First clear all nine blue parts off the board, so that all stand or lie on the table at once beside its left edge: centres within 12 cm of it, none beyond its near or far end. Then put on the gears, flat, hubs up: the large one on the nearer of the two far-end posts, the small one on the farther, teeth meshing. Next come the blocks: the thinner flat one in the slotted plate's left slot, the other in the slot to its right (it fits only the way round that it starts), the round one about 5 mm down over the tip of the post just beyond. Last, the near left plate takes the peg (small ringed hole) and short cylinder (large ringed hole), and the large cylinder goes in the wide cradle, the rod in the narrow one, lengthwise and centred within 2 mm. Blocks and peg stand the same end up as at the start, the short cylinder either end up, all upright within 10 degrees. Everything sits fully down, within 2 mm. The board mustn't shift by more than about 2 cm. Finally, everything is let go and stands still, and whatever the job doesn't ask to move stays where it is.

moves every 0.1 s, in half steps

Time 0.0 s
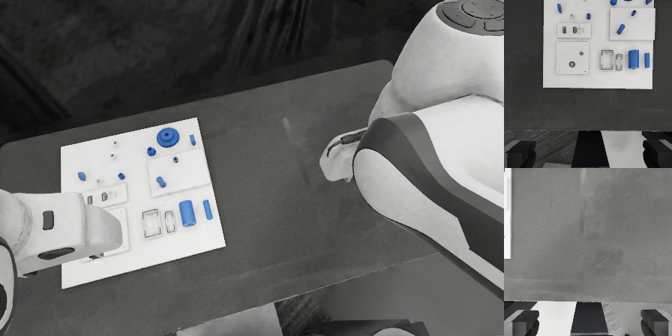C564 R549623308502600497596499530078e583535200 L431621271500600500596500527079e465536160

L508494507
L518488515
L536488537
L555492556
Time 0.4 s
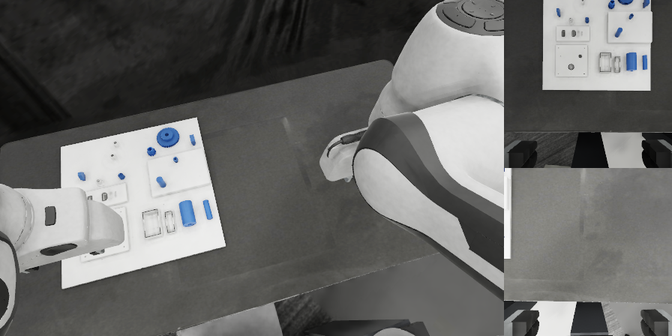C564 R549623308502600497596499530078e583535200 L432619273499600501596500527078e464536161

L559498562
L564506572
L564510578
L566510585497496497500
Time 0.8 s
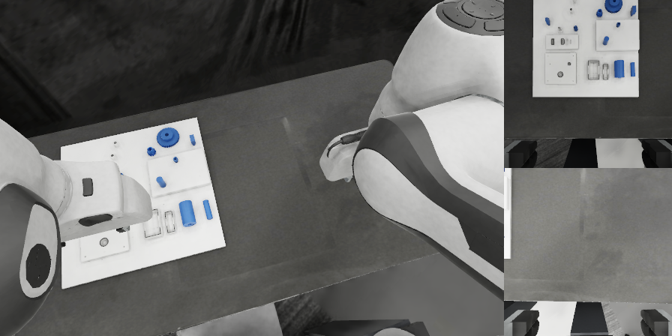C564 R549623308502600497596499530078e583535200 L441618281499600501597501526078e463533166

L551510570497496497500
L552512570497496497500
L557512574497496497500
L566514581497496497500
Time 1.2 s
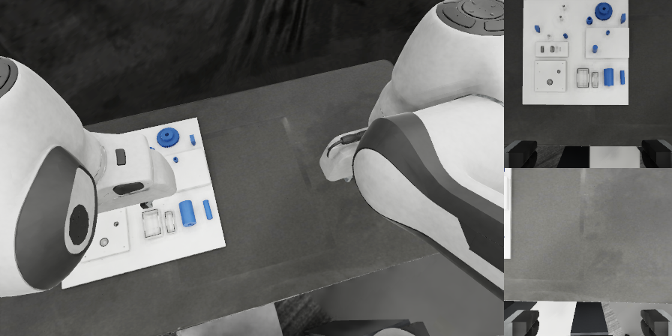C564 R549623308502600497596499530078e583535200 L448619290499600501596501526078e461531175

L554512565497496497500
L554526565497496497460
L554540566497496497460
L560550573497494497460
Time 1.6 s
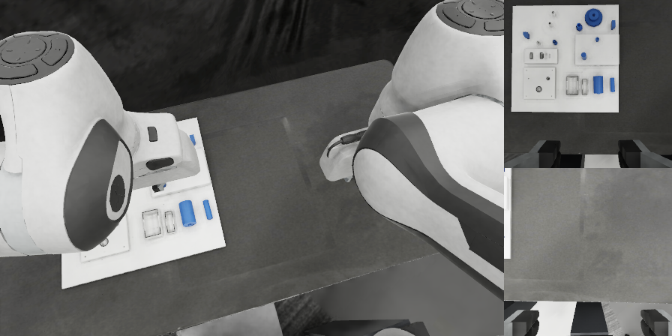C564 R549623308502600497596499530078e583535200 L455621298499600502596501527032e460529184

L548542558497496497481
L545556553497496497500
L540568551
L542580552
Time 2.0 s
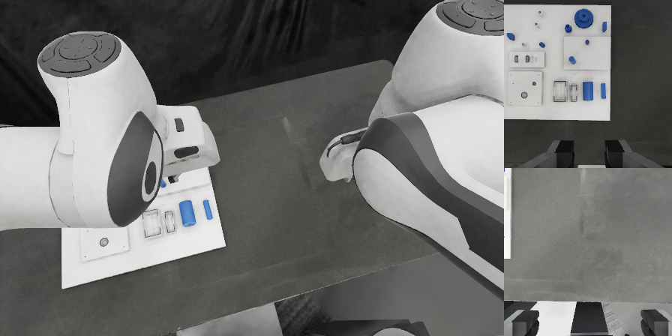C564 R549623308502600497596499530078e583535200 L461628305500600501596499527022e459529194

L533566541
L530574537
L524580535
L524592535
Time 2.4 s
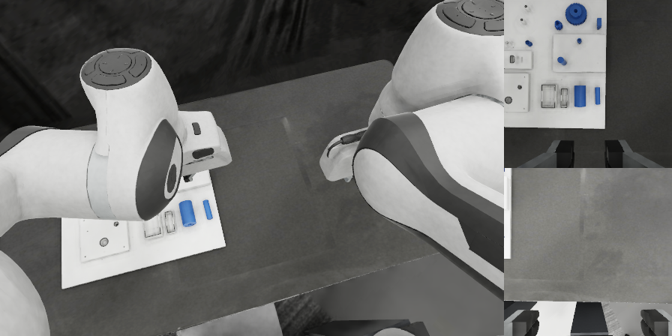C564 R549623308502600497596499530078e583535200 L465638309501600501596499528022e458529204

L520574528
L521582526
L520586523498496499500
L520596523
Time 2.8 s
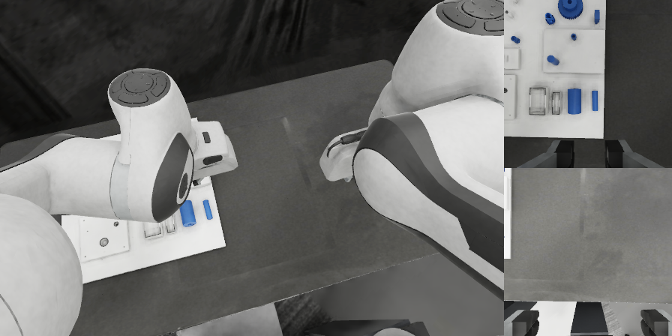C564 R549623308502600497596499530078e583535200 L467648312501600501596499528022e456531214

L516580520
L515586518
L513590517
L513598517
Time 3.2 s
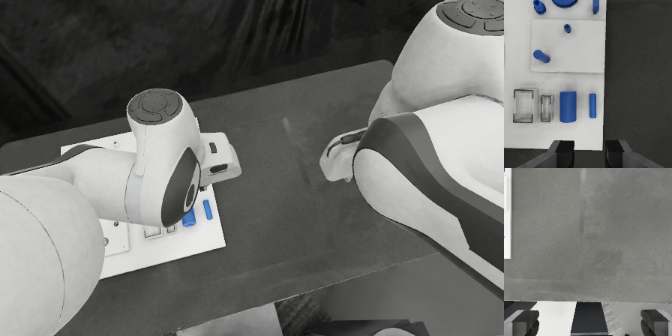C564 R549623308502600497596499530078e583535200 L468660313501600501596499529022e455534223

L512602515
L510598514
L508586513
L506566513
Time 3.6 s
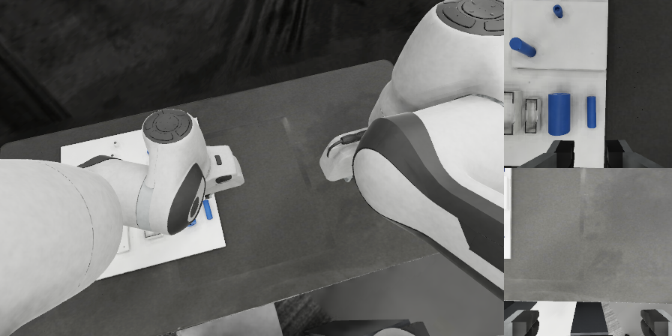C564 R549623308502600497596499530078e583535200 L469672313501600500596499529022e453539232

L506554513
L504544512
L505540510
L503538509
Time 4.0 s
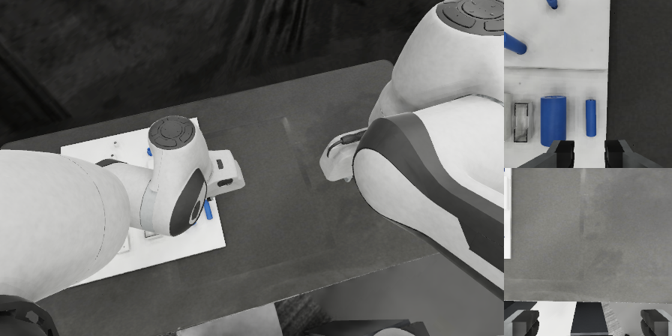C564 R549623308502600497596499530078e583535200 L469677314502600500596499529022e453542237

L504536508
L504530508
L504530508
L504530508
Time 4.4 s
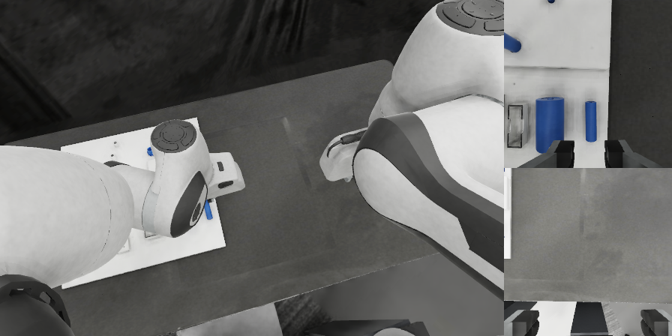C564 R549623308502600497596499530078e583535200 L469680314502600500596499529022e453543239

L504528506
L504524506
L504520506
L504516506
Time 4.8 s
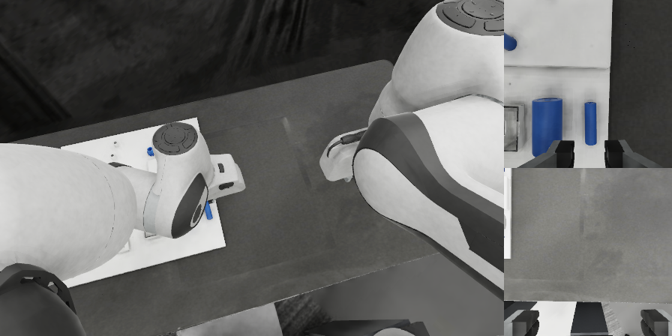C564 R549623308502600497596499530078e583535200 L469681314501600500596499529022e453544240

L503514505
L503512505
L501510503
L501506503
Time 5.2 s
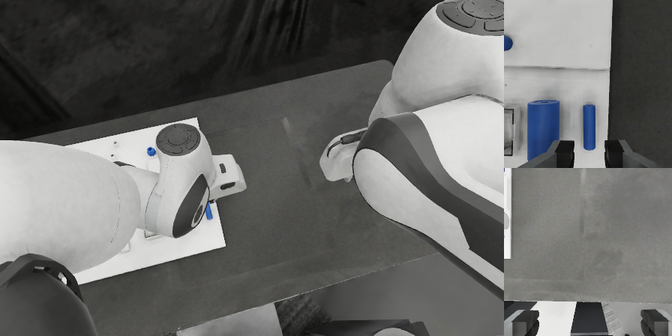C564 R549623308502600497596499530078e583535200 L470683315501600500596499529022e453545242

hold
hold
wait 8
L501518498
L501534498502498501500
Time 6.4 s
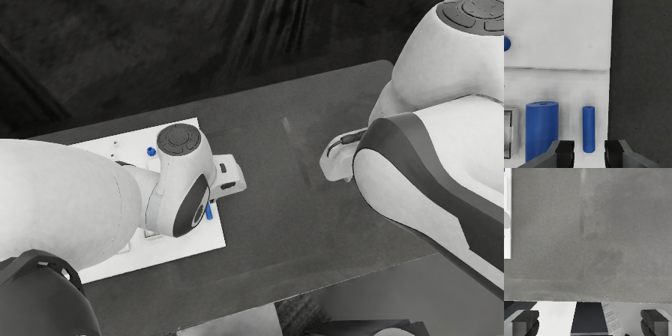C564 R549623308502600497596499530078e583535200 L470684315501600500596499529022e453546243

L501542498
L503550497
L503548497
L502542501
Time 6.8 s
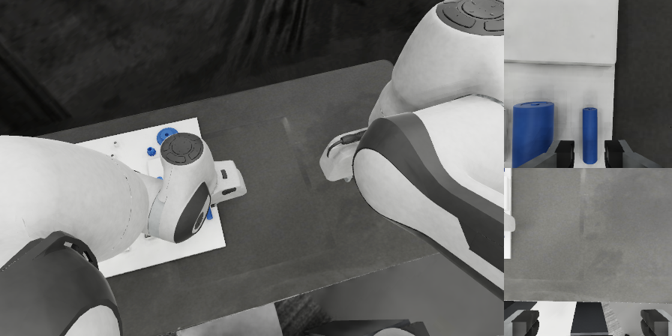C564 R549623308502600497596499530078e583535200 L470689314500600501595499530022e454548246

L501536503
L500530506
L500528506
L501528504
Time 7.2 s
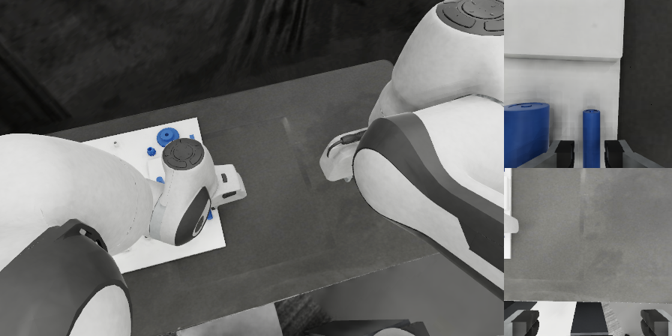C564 R549623308502600497596499530078e583535200 L470693314500600501595499530022e454550248

L501528503
L503522503
L503516505
L502512507
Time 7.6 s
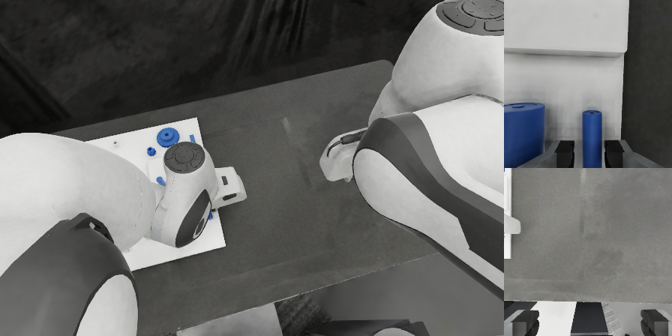C564 R549623308502600497596499530078e583535200 L470695314501600501595499530022e454552250

L500508506
L500508506
L501508504
L501506503
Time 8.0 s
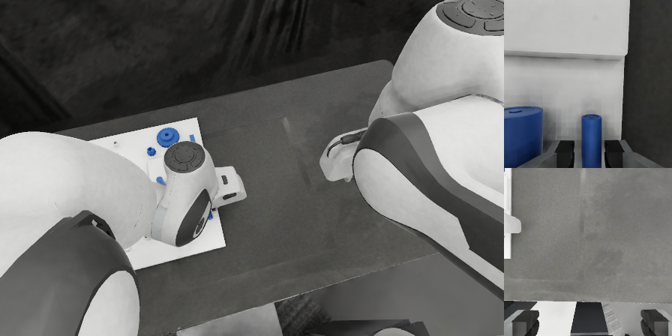C564 R549623308502600497596499530078e583535200 L470696314501600501595499530022e454552250

L502504501
hold
hold
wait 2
L500498500500500500495
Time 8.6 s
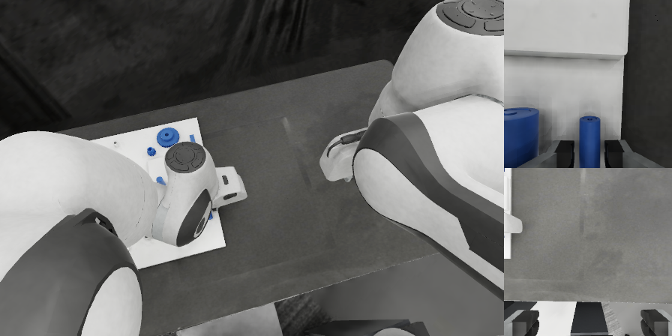C564 R549623308502600497596499530078e583535200 L470696315501600501595499530022e454553251

L500498500500500500495
L500498500500500500495
L500498500500500500495
L498498499500500500495
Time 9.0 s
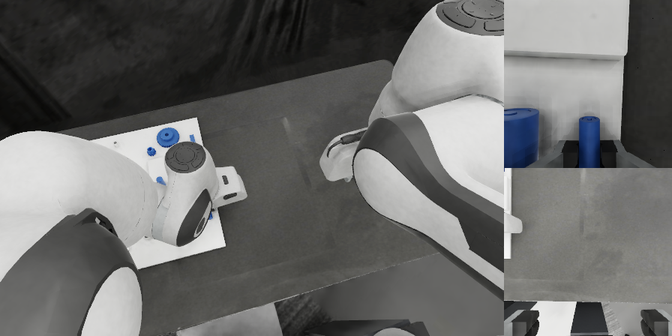C564 R549623308502600497596499530078e583535200 L470696315501600501595499530015e454553251

L498498499500500500495
L499478497500500500508
L497460495
L497422495
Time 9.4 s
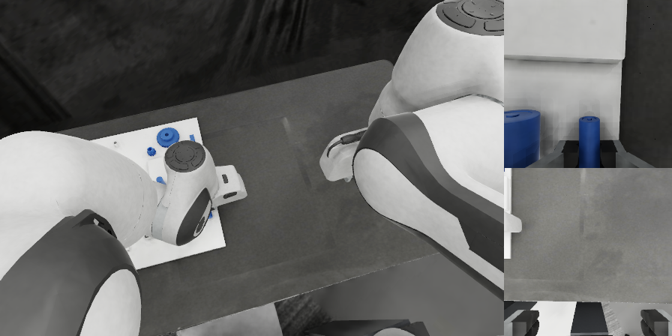C564 R549623308502600497596499530078e583535200 L470695316501600502595499530014e454552250

L496390492
L468400475
L439420456
L412448441494504500500
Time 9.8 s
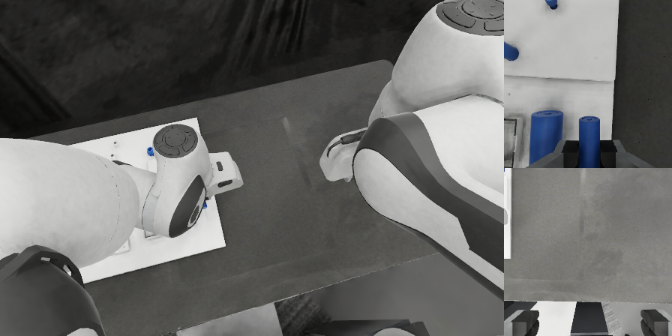C564 R549623308502600497596499530078e583535200 L466683317500600504595499532014e452545242

L400474433492504499500
L403486432492504497500
L406490435492504497500
L435490449495506496500
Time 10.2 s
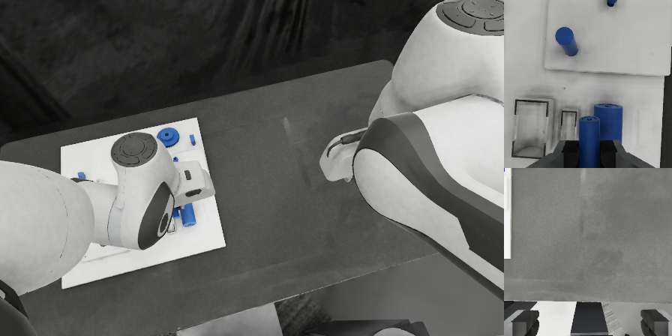C564 R549623308502600497596499530078e583535200 L451681310499600501595500532014e448542237

L436490451497506497500
L434490451499506497500
L423490447499506497500
L437490456
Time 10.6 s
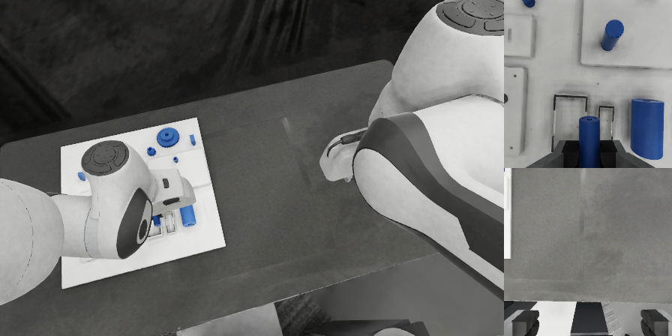C564 R549623308502600497596499530078e583535200 L441681305499600500595501531014e444541235

L433490454
L431490454
L422492451501506496500
L437492456
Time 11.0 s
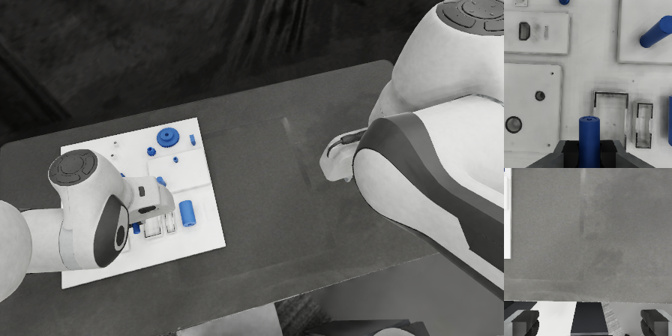C564 R549623308502600497596499530078e583535200 L430681301500600500595500530014e441540232

L433492454
L431492454
L424492451
L440492459
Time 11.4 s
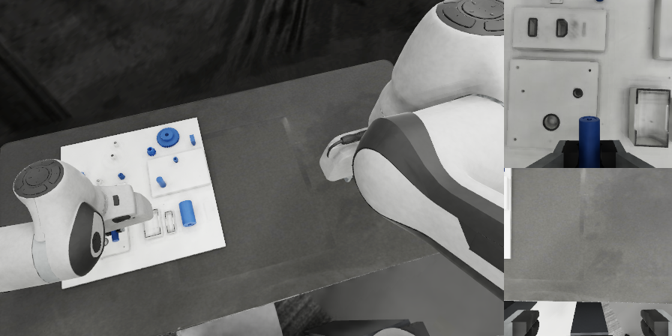C564 R549623308502600497596499530078e583535200 L419681297500600500595500530014e437540230

L437492456
L433492454
L424492451503506499500
L440494459503506499500
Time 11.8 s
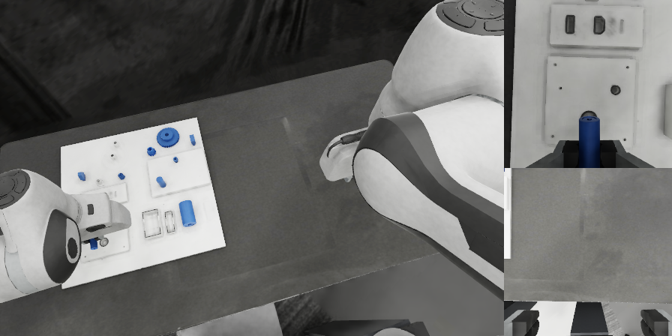C564 R549623308502600497596499530078e583535200 L408681292500600500596500530014e434540228

L438494458501506498500
L436494458501506498500
L427494454501506496500
L441494461
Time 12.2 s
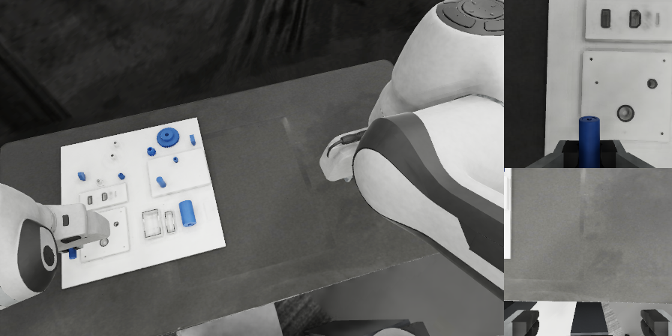C564 R549623308502600497596499530078e583535200 L398681287499600500596500529014e431540226

L434498463
L431500466
L421504465
L437506473
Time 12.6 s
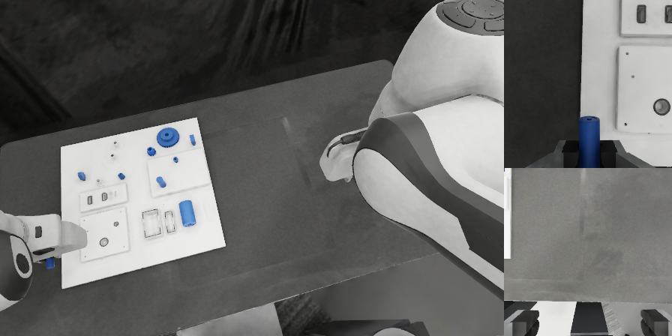C564 R549623308502600497596499530078e583535200 L387680282499600501596501529014e427540224

L434516471499504496500
L432526471499506496500
L423532470499506496500
L425544471499506496500
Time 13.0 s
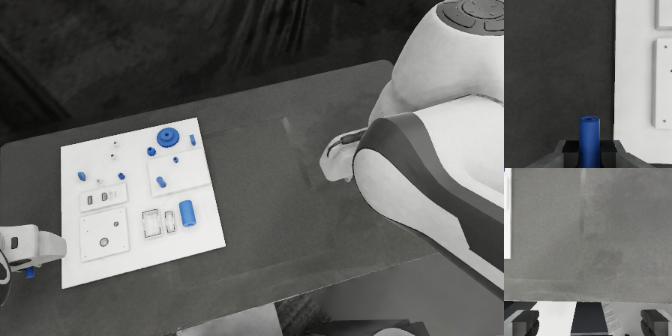C564 R549623308502600497596499530078e583535200 L377682278499600501596501528014e423542224

L432550475499504496500
L447550482501504496500
L461544489501504496500
L474542496501506496500
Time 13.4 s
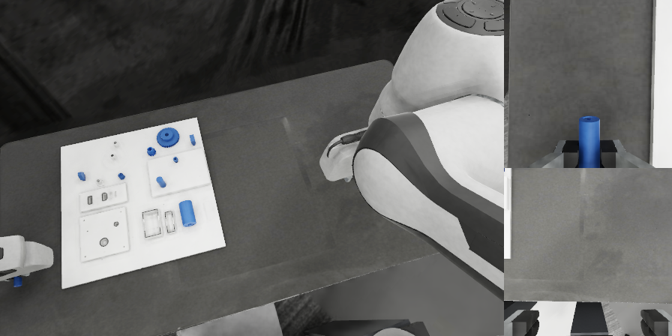C564 R549623308502600497596499530078e583535200 L369688274499600500596501528014e417546226

L482538498501506496500
L488534498501506496500
L488532498
L489528496
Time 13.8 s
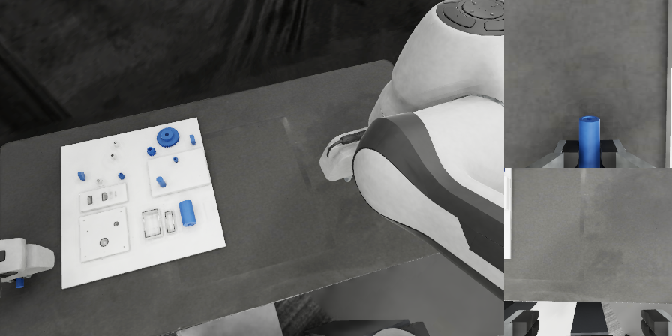C564 R549623308502600497596499530078e583535200 L368692274500600500596500527014e414548227

L491522497
L492522497
L492522497
L494522498
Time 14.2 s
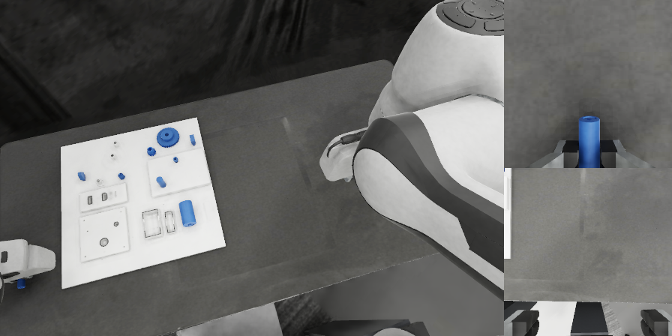C564 R549623308502600497596499530078e583535200 L367694274500600500596500527014e412550229

L494518498
L494512498
L494508498
L495506496
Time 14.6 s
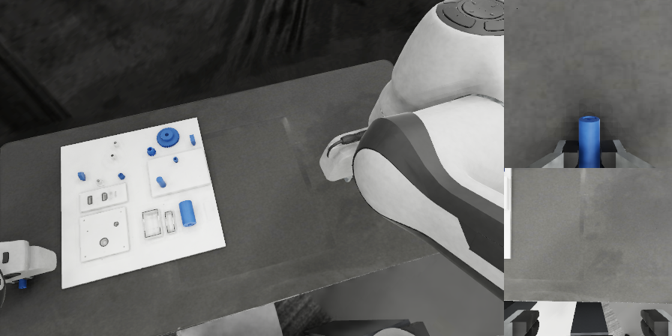C564 R549623308502600497596499530078e583535200 L367695274500600500596500527014e411551229

L497506497
L499504497
hold
hold
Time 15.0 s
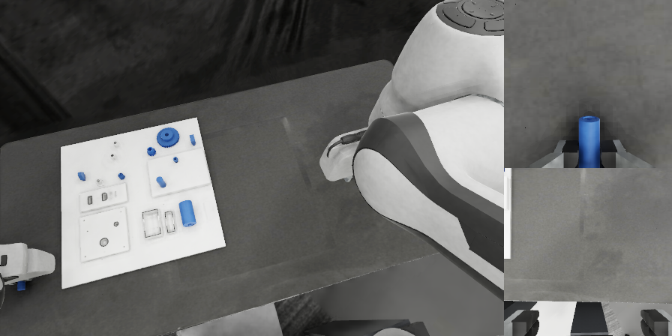C564 R549623308502600497596499530078e583535200 L366696273501600500597499525014e411551229

L503500503
L503500503
hold
hold
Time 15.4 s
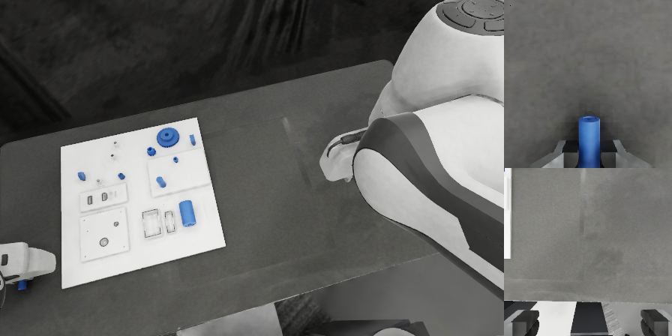C564 R549623308502600497596499530078e583535200 L366696274501600501597499525014e410552229

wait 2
L499504502
L497508503
L499512504
L499516504
L499514502
L500512500
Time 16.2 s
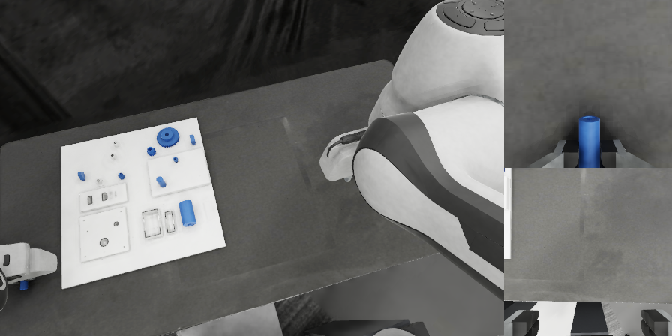C564 R549623308502600497596499530078e583535200 L366698274501600501597499525014e410553230

L500506500
L500504500
L500504500499498502514
L500504500499498502510
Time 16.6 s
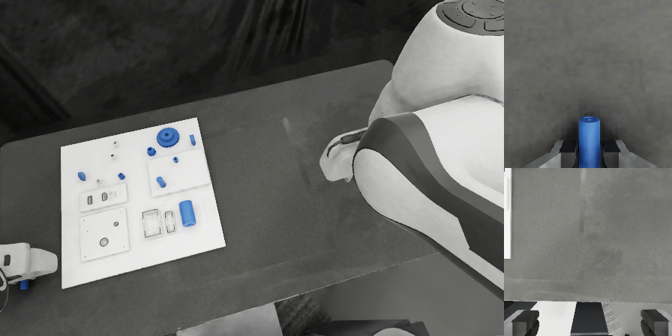C564 R549623308502600497596499530078e583535200 L366698274501600501597499525022e409553230

L500504500499498502506
hold
hold
hold
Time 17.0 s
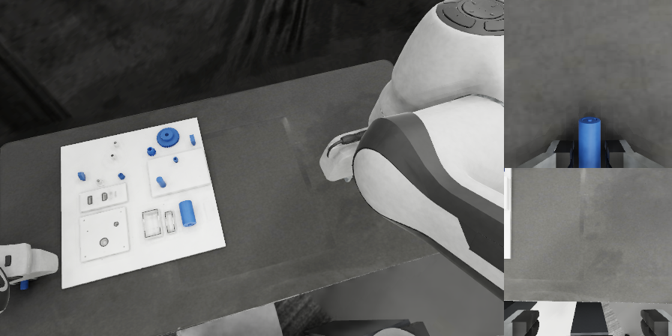C564 R549623308502600497596499530078e583535200 L366699274501600501597499525023e409553230

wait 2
L503480499
L503460497
L514424503
L525390506
L555392512
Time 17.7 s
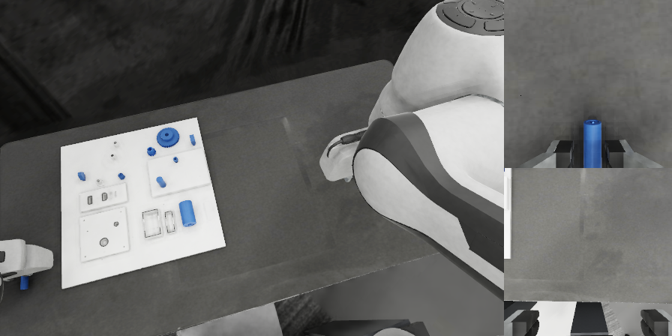C564 R549623308502600497596499530078e583535200 L365692276499600502597500525023e412550229

L585404518
L606426518495498496500
L592450508495496496500
L593466506495496496500
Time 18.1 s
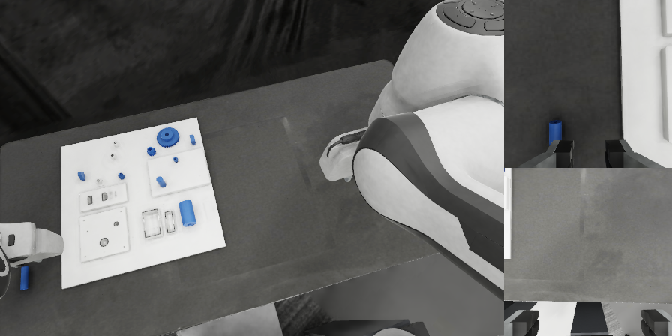C564 R549623308502600497596499530078e583535200 L376684282499600503597500524023e421544226

L591476505495496496500
L598480510495496496500
L582482506496496499500
L585480511496494499500
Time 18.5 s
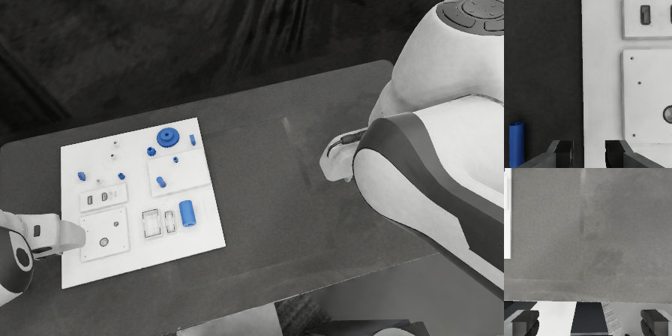C564 R549623308502600497596499530078e583535200 L387683286501600502597499524023e426542227

L589480513498494499500
L595480517
L581482510
L583482511497496501517
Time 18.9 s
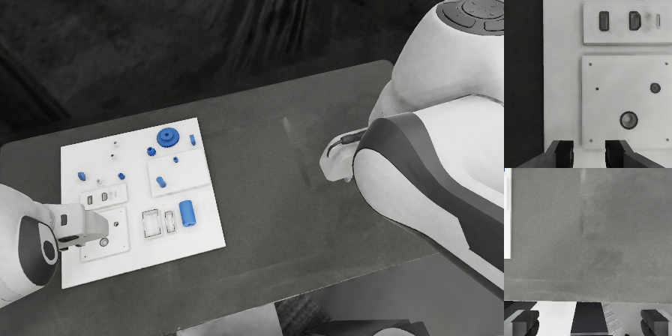C564 R549623308502600497596499530078e583535200 L399683290502600501597498525026e430541229

L583482511497496501517
L592484516499496502511
L575484508
L579484510
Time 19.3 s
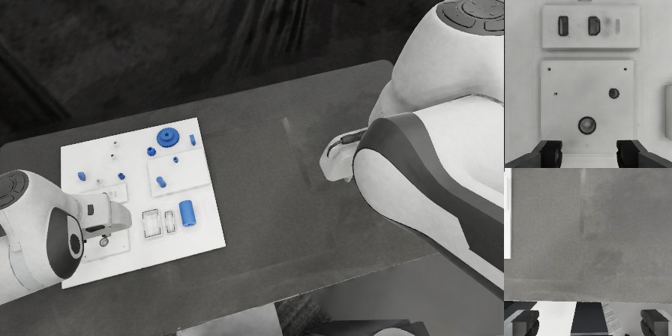C564 R549623308502600497596499530078e583535200 L411683295502600501597498526041e434541231

L581484510
L588484515
L573484510
L574484512
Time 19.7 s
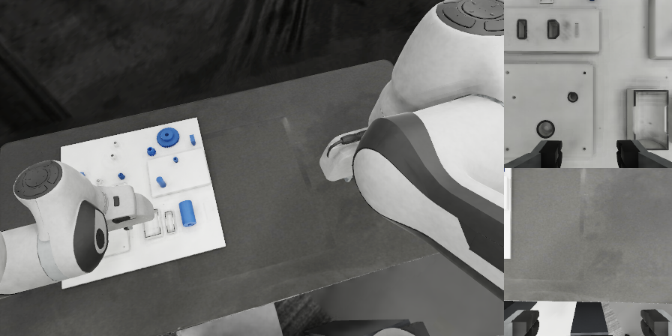C564 R549623308502600497596499530078e583535200 L422683299502600501596498526041e438541232

L576484513
L584484520499496504500
L569484515
L571486520
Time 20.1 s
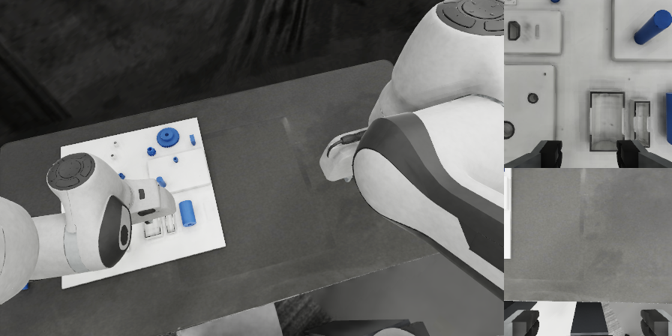C564 R549623308502600497596499530078e583535200 L434682302502600501596498527041e442541234

L573486522
L580488527
L563490519
L563496519
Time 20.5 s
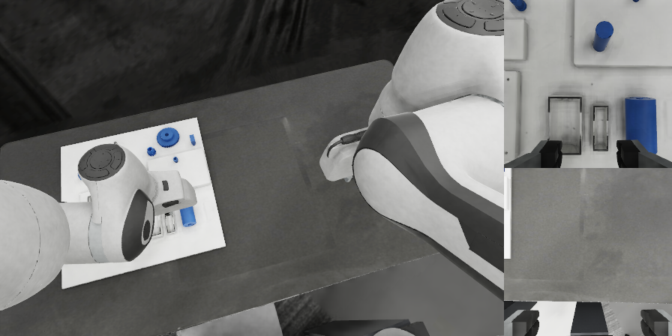C564 R549623308502600497596499530078e583535200 L445681307502600503596497527041e446541235

L558502517495498503500
L554504516493498502500
L546504513492498504500
L539508511492498504500
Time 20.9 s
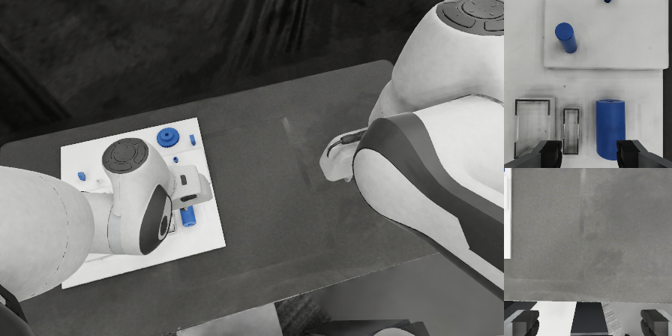C564 R549623308502600497596499530078e583535200 L453682310502600503596497527041e449542237

L529510508494498504500
L523512506494498504500
L518510504494498504500
L513510504494498504500
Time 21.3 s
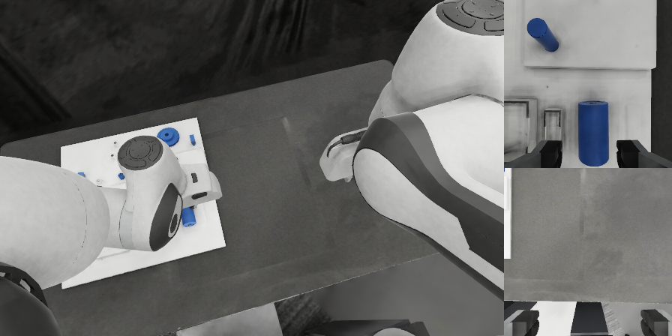C564 R549623308502600497596499530078e583535200 L457683311502600502596497527041e450543239

L508506503494498504500
L504508501496498505500
L501512498
L499512497
